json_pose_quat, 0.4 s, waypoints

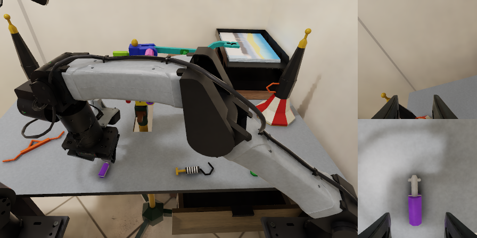R 169 161 43, 17 -4 -98, -15 -99 2, 50. L 330 259 397, 97 19 -15, 11 -89 -44, 32. Camera -166 -14 465, 75 -2 -66, -1 -100 3
{"right": {"position": [0.169, 0.161, 0.043], "rotation": [0.015, 0.993, -0.075, 0.087], "gripper": 0.050}, "left": {"position": [0.330, 0.259, 0.397], "rotation": [0.210, -0.753, 0.100, -0.616], "gripper": 0.032}}

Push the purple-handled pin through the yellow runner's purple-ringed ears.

{"right": {"position": [0.177, 0.162, 0.014], "rotation": [0.011, 0.993, -0.074, 0.089], "gripper": 0.051}}
